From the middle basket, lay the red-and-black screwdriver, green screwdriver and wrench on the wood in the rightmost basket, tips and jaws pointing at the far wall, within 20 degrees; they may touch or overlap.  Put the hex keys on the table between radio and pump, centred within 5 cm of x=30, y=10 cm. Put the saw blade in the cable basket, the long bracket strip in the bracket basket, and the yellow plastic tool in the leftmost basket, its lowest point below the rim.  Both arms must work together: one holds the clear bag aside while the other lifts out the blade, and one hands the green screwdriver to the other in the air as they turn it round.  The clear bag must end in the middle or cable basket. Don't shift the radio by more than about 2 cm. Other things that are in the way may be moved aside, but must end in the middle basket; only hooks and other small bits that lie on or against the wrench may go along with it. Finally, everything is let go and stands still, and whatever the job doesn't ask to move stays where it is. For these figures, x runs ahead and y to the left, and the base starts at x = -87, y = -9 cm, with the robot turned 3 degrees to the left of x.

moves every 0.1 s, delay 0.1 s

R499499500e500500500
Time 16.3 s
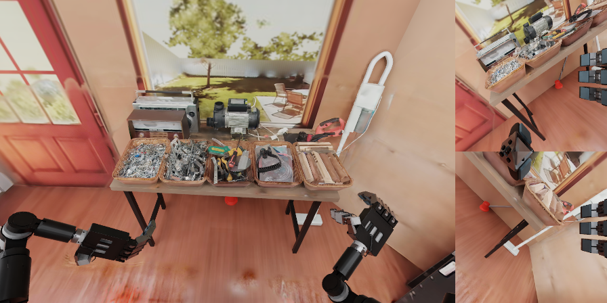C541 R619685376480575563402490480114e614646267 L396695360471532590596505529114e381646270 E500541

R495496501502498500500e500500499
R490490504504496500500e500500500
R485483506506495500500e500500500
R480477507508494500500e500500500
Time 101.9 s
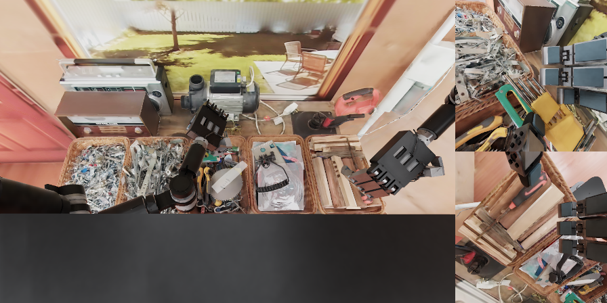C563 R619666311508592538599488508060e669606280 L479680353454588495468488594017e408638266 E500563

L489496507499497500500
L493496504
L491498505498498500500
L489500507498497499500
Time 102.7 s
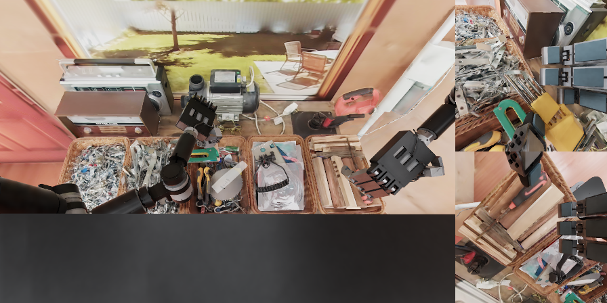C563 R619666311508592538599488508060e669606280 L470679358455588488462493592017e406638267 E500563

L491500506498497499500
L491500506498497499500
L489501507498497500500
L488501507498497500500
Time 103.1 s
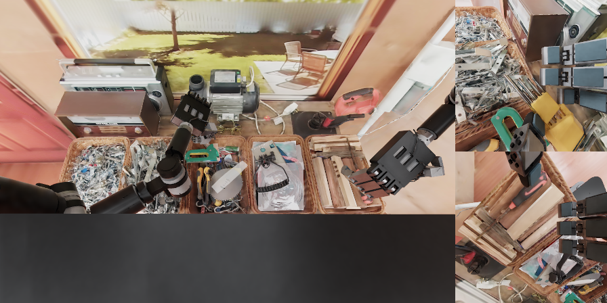C563 R619666311508592538599488508060e669606280 L465679360456588483458496591017e405638268 E500563

L488501507498497499500
L488501507498497499500
L487501508498497500500
L490501506
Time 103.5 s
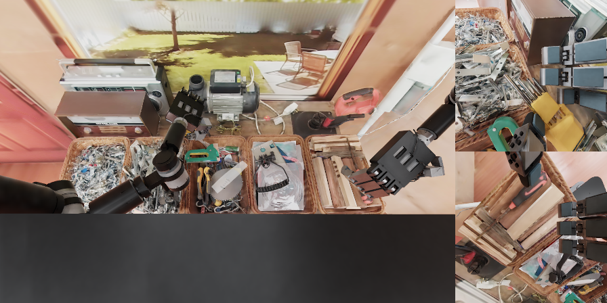C563 R619666311508592538599488508060e669606280 L460679363457588479454499589017e404638270 E500563

L491502505
L489502507
L488503507500499500500
L488503506
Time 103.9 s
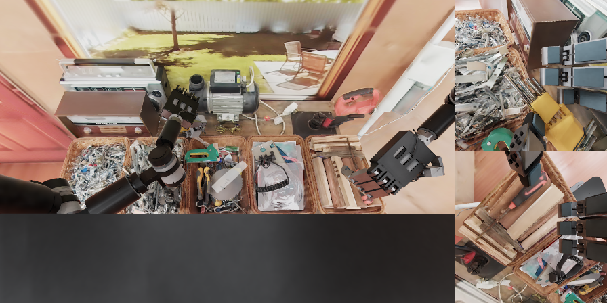C563 R619666311508592538599488508060e669606280 L455680367457588477452500588017e401638272 E500563

L488503506
L489503506
L491503506
L495502503
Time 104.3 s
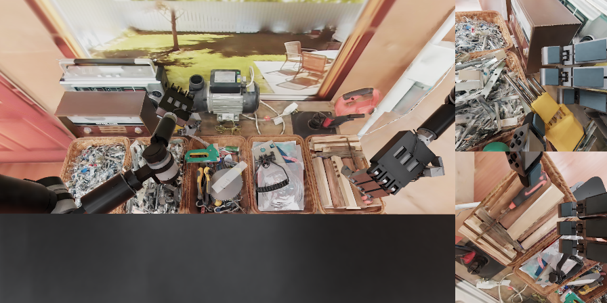C563 R619666311508592538599488508060e669606280 L451681369457588477452499588017e398638273 E500563

L495502503
L494502504
L494502503
L494503503
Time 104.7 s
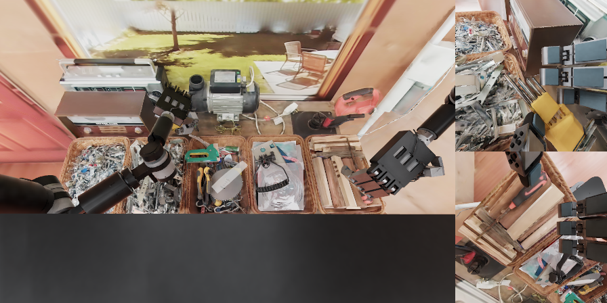C563 R619666311508592538599488508060e669606280 L448682370457588477452499588017e396638273 E500563

L494503503
L495502503
L496502502
L496502502
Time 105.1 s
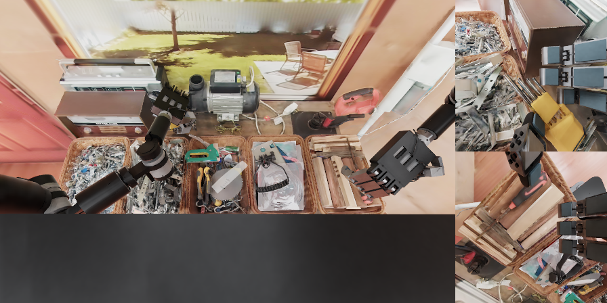C563 R619666311508592538599488508060e669606280 L446683372457588477452499588017e395638274 E500563

L496502502
L497501502
L497501502
L497501501
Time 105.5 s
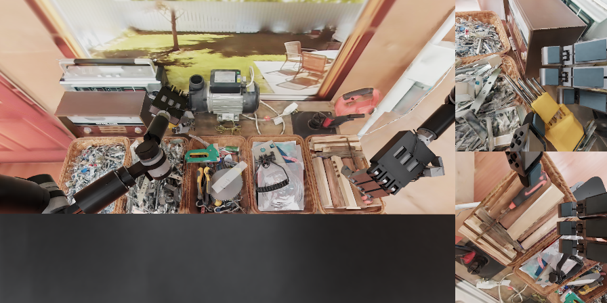C563 R619666311508592538599488508060e669606280 L445683372457588477452499588017e393638274 E500563

L497501501
L498501501
L498501502
L498501501
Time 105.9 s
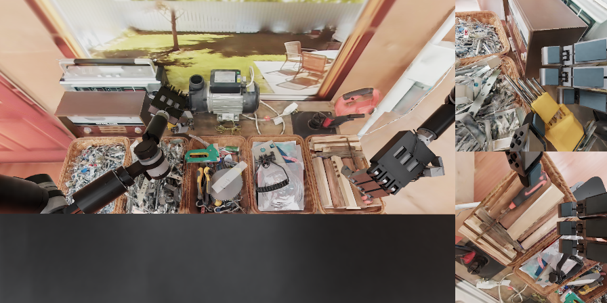C563 R619666311508592538599488508060e669606280 L444684373457588477452499588017e393638274 E500563

L498501501
L498501501
L498501501
L499501501
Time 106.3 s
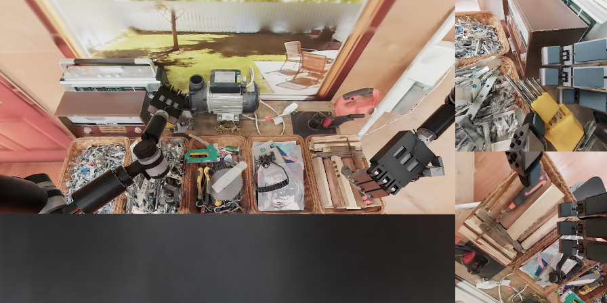C563 R619666311508592538599488508060e669606280 L443684373457588477452499588017e392638275 E500563

L498501501
L498501501
L498501501
hold
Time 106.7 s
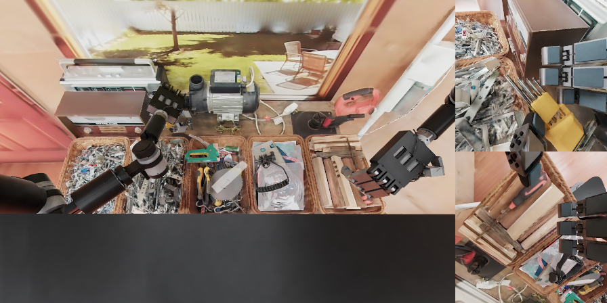C563 R619666311508592538599488508060e669606280 L442684374457588477452499588017e391638275 E500563

hold
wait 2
L500506502
L500511504
L500513505
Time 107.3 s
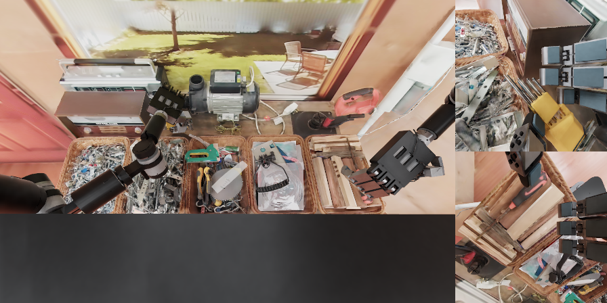C563 R619666311508592538599488508060e669606280 L442686374458588477452500588017e391638275 E500563

L500513505
L499511505
L499511504
L499510505
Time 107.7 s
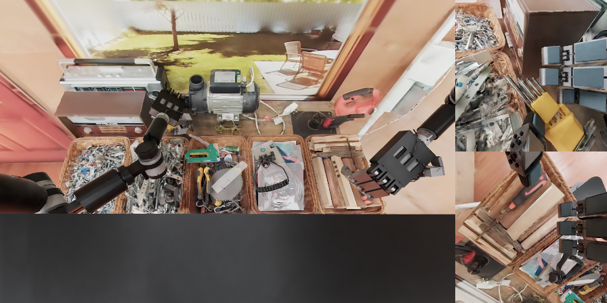C563 R619666311508592538599488508060e669606280 L441692376457588477452500588017e392638276 E500563

L499508505
L499507505
L499507505
L498505504
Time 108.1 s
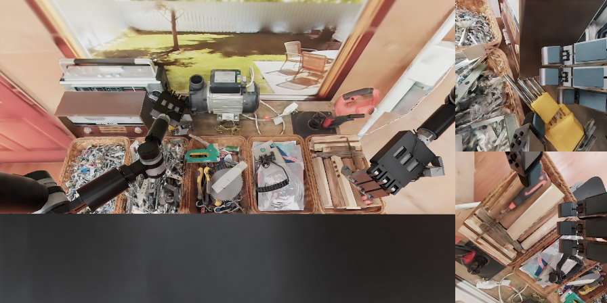C563 R619666311508592538599488508060e669606280 L441696378457588477452500588017e393638277 E500563

L498505503
L499505503
L500504504
L499504503
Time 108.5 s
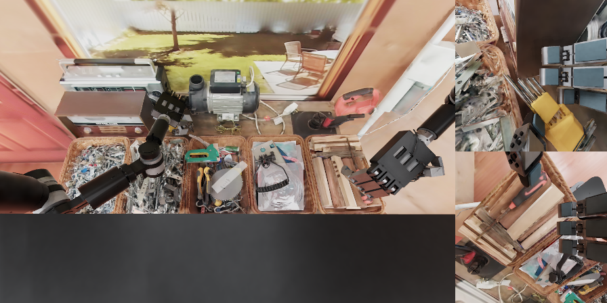C563 R619666311508592538599488508060e669606280 L441698379457588477452500588017e393637278 E500563

L499503503
L499502502
L499502502
L499502502
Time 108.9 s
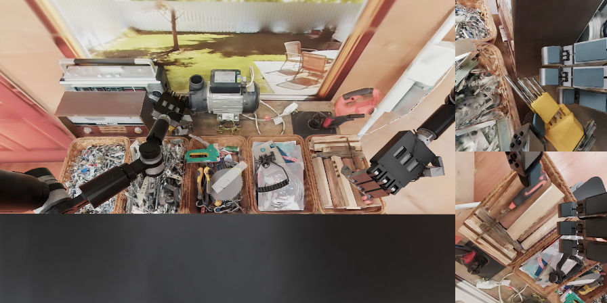C563 R619666311508592538599488508060e669606280 L440699380457587477452500588017e393637279 E500563

L500502502
L500502501
L499502501
L499502502
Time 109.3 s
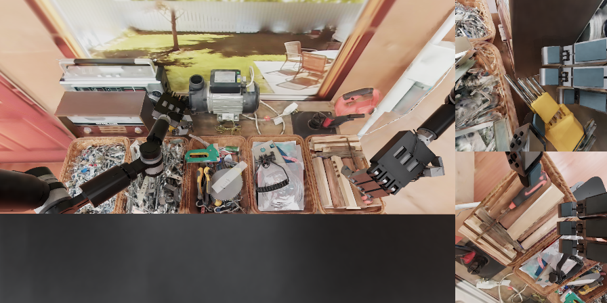C563 R619666311508592538599488508060e669606280 L440700381457587477452500588017e394637279 E500563

L499502502
L499501501
L500501501
L500502502
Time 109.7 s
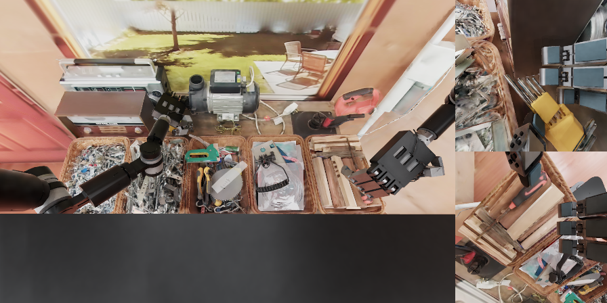C563 R619666311508592538599488508060e669606280 L440701381457588477452500588017e394637279 E500563

L499502502
L499502501
L500502501
hold
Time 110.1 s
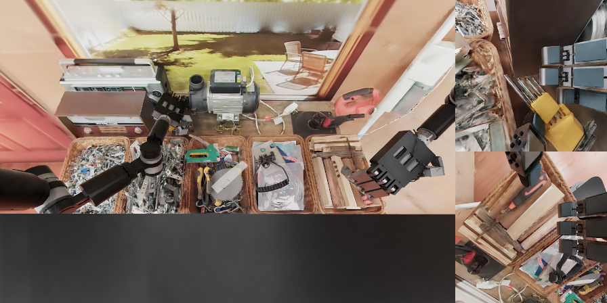C563 R619666311508592538599488508060e669606280 L440702382458588477452500588017e394637280 E500563

hold
hold
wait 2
L499501500
L500502500
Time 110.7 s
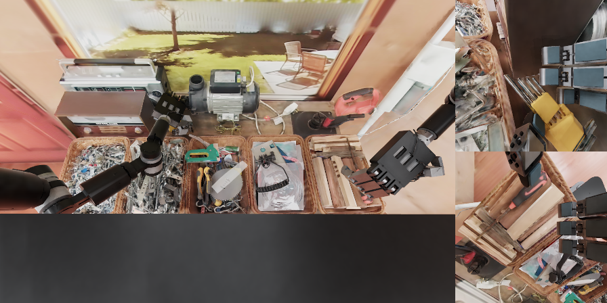C563 R619666311508592538599488508060e669606280 L439702382457588477452500588017e394637280 E500563

L500502500
L499502500
L500502500
L500502500
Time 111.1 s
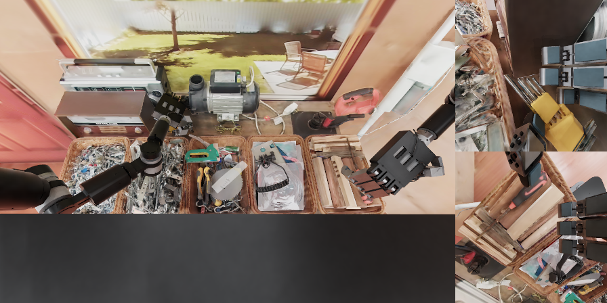C563 R619666311508592538599488508060e669606280 L439703382458588477452500588017e394637280 E500563

L500502501
L500502500
L500502500
hold
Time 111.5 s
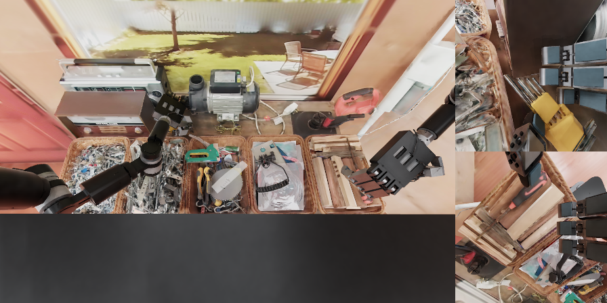C563 R619666311508592538599488508060e669606280 L439704382457588477452499588017e394636281 E500563

L500502500
L500503500
L500502501
L500502501
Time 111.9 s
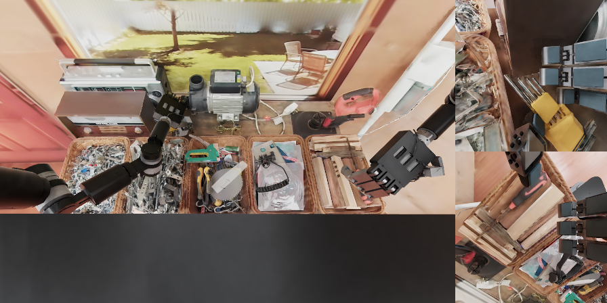C563 R619666311508592538599488508060e669606280 L439705382457587477452499588017e394636281 E500563

L500502500
L499502500
L500502501
L500502501
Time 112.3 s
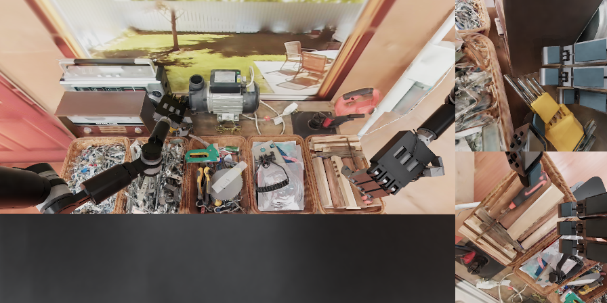C563 R619666311508592538599488508060e669606280 L439706382458588477452499588017e394636281 E500563

L500502501
L500502500
L500502501
L500502501
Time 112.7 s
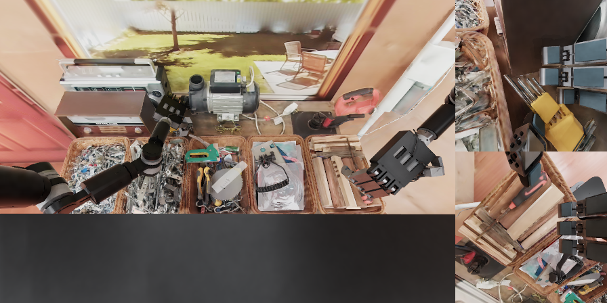C563 R619666311508592538599488508060e669606280 L439706383457588477452499588017e394636282 E500563

L500501501
L500502500
L500502501
L500502501
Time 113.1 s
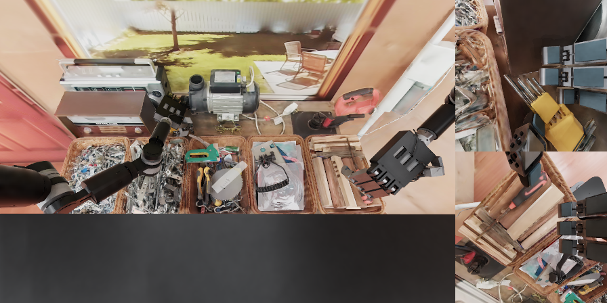C563 R619666311508592538599488508060e669606280 L439707383457588477452499588017e395636282 E500563

hold
hold
hold
hold
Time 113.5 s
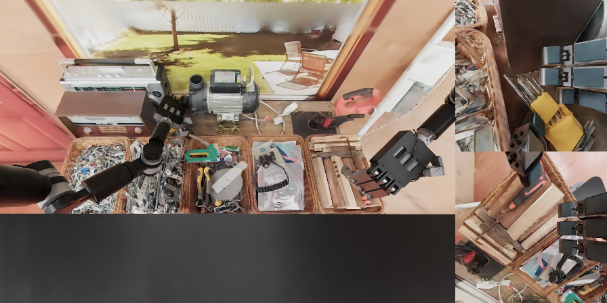C563 R619666311508592538599488508060e669606280 L439708383457587477452499588017e395636283 E500563

hold
L500500501500500500515
L500500501500500500515
L500499501500500500517
L500499500500500500513
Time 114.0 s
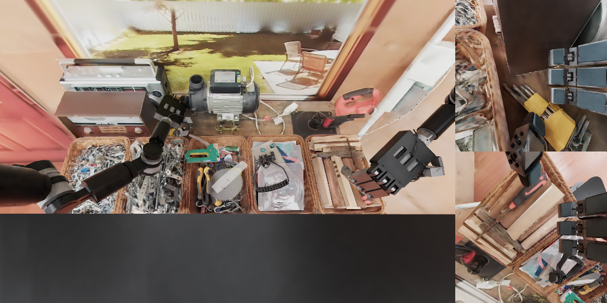C563 R619666311508592538599488508060e669606280 L439707384457588477452499588037e395636283 E500563

L499499499500500500509
L499499498500500500505
L500494498
L500491498
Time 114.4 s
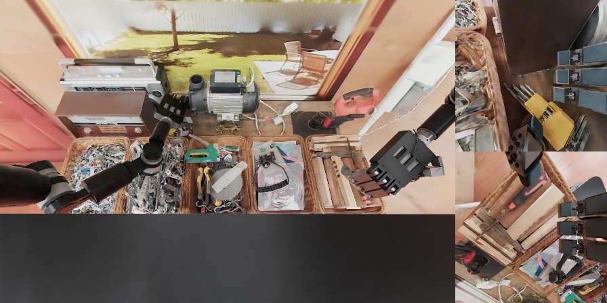C563 R619666311508592538599488508060e669606280 L440706383457588478452499588051e395636282 E500563

L500489496
L501487495
L502485492500500499494
L503482489500500499494
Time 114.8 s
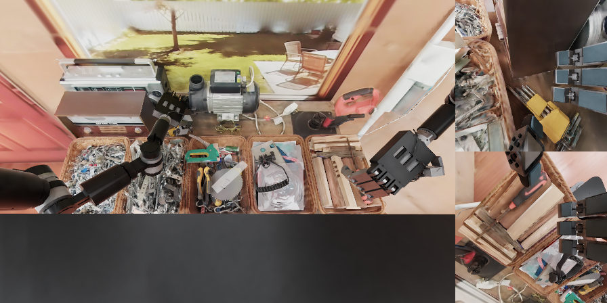C563 R619666311508592538599488508060e669606280 L440701382457588478453499588047e394637279 E500563

L505476485
L505472481
L507466477499499499505
L508461476499499499505
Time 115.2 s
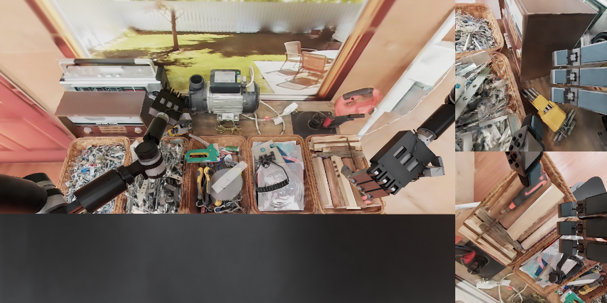C563 R619666311508592538599488508060e669606280 L441689375457588478452498588047e392638275 E500563

L512461473
L518460469500500499505
L512478481500500499505
L504495495
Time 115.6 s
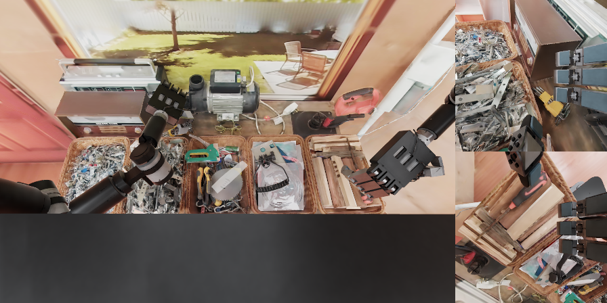C563 R619666311508592538599488508060e669606280 L447673365458588478452499588053e394639270 E500563

hold
hold
hold
R495502500e497503501
R479508500500501501500e492510501
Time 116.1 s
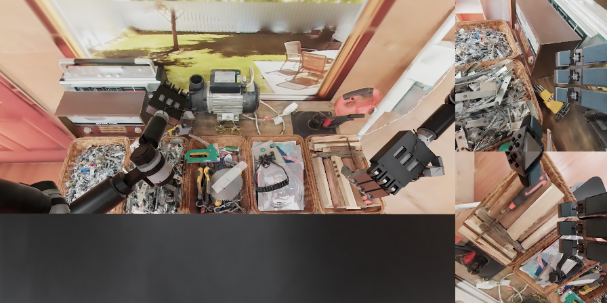C563 R618666311508592538599488508060e668607280 L447672364458588478452499588053e395639270 E500563

R458516499501502503500e485519499
R441521496503503504500e479526494
R425522492503506506500e473533487
R416517489502510509500e469536478
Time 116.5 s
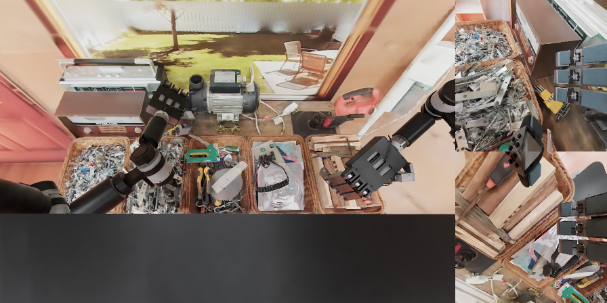C563 R599673310505591541600493504060e662615277 L447672364458588478452499588053e395639270 E500563

R412510487502514511500e465536468
R414502488501520512500e463534457
R425495492499524512500e463529448
R441490499498527511500e464521443
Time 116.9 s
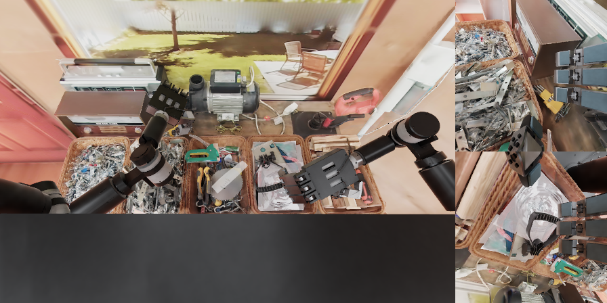C563 R563676306501591542597509479060e648629263 L447672364458588478452499588053e395639270 E500563

R460488506497529509500e468513443
R477489510496529507500e471506445
R491493510496525505500e476500453
R501495510497520502500e482498464
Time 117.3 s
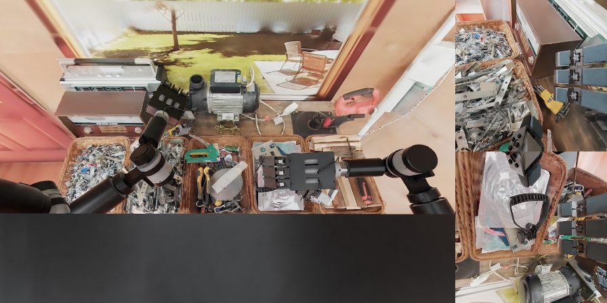C563 R548671309506593537579518442060e635634241 L447672364458588478452499588053e395639270 E500563

R503498505498512501500e489498478
R502500502499504501500e496499492
hold
hold
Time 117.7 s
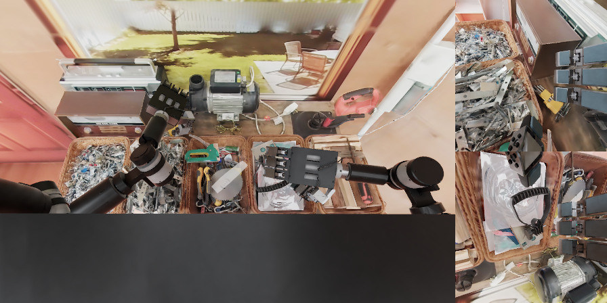C563 R549670311510594534569518430060e631633233 L447672364458588478452499588053e395639270 E500563

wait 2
L507504498498500499500e505500502
L528515490494500496500e516498503
L554524480491501492500e529496505
L575528469488501490500e540493506
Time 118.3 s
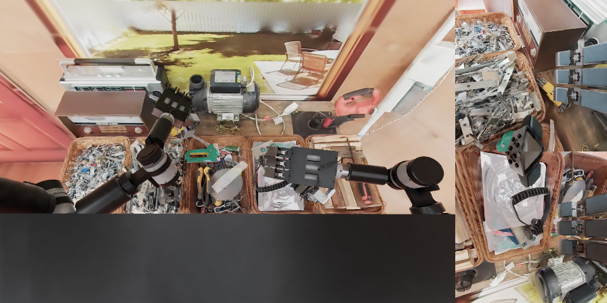C563 R549670311510594534569518430060e631633233 L455677361462588472452507587053e400638271 E500563

L586524462487501490500e547488507
L589516459488502490500e549484507
L583508460490502492500e546482507
L569502464493502494500e541481505
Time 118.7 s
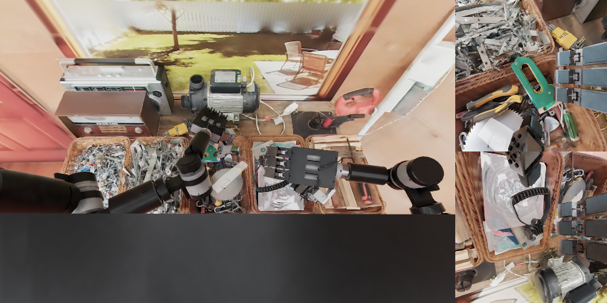C563 R549670311510594534569518430060e631633233 L490687344474586457456529585053e418633273 E500563

L552496473496502496500e531484503
L530496485e519489502
L512497495e507496501
L503499499
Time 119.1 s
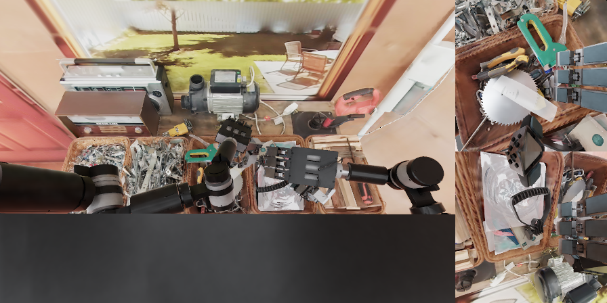C563 R549670311510594534569518430060e631633233 L509686335478585452459537584053e430628275 E500563

hold
hold
hold
L499506500500500499500
L499512500
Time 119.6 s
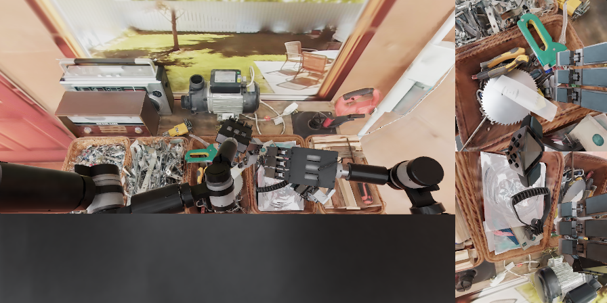C563 R549670311510594534569518430060e631633233 L510686335478585452459536584053e430627275 E500563

L499514500
L499513500
L499512500499500500500
L499511500
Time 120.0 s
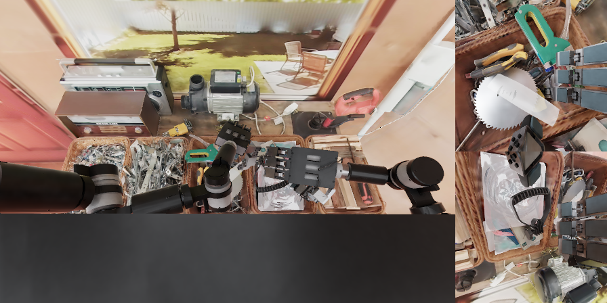C563 R549670311510594534569518430060e631633233 L509692335479585452459537584053e429628275 E500563

L499511500
L499510500e497499506
L499508500e497499507
L500505500
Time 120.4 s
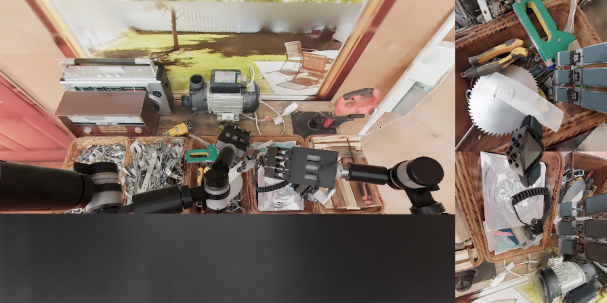C563 R549670311510594534569518430060e631633233 L509696334479585452460538583053e429628276 E500563

L501504498
L501504496
L501504496
L501503496
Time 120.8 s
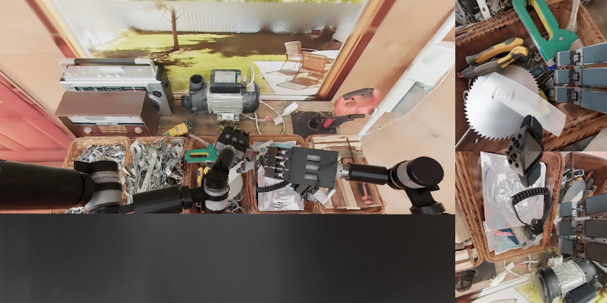C563 R549670311510594534569518430060e631633233 L508698334479585452459537583053e429628277 E500563

L501503496
L501503496
L501503497499500500500
L501502498
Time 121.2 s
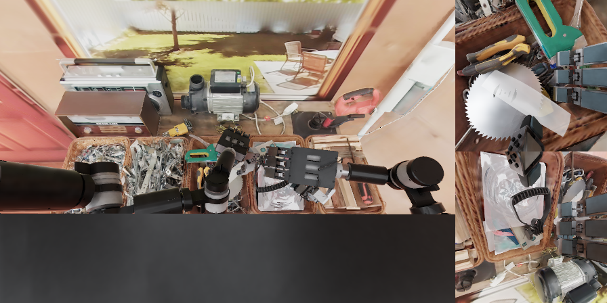C563 R549670311510594534569518430060e631633233 L509699333478585452459537583053e429628276 E500563

L501501498
L501500497
L501500497e498500504
L501500497e498500504
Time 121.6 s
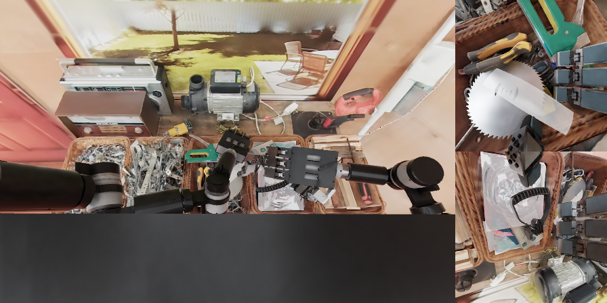C563 R549670311510594534569518430060e631633233 L509700331479584451459538583053e429628276 E500563

L501500499
L501500498
L500500497
L501500497
